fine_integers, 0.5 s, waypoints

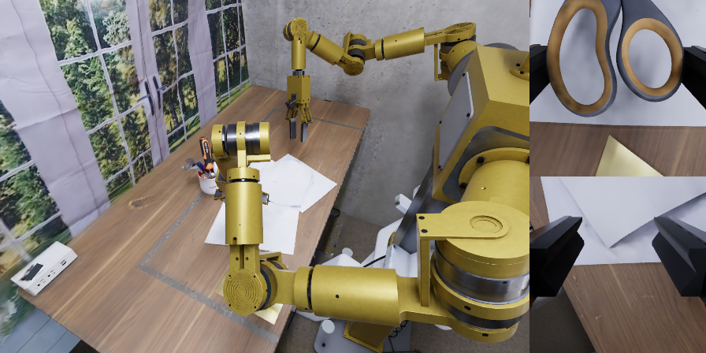R 457 -135 157, -19 33 -93, 83 -45 -33, 49. L 494 232 125, 11 -36 -93, -95 -30 0, 82. Camera 193 720 781, 31 -66 -68, -91 -42 -1
45675,-13491,15698,-23885,-13684,18,4948,49442,23159,12524,23169,-17013,4534,8151

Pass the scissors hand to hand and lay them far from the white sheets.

46224,-15798,13402,-23766,-5929,1109,5420,55569,38444,9040,25399,-14124,4925,4044
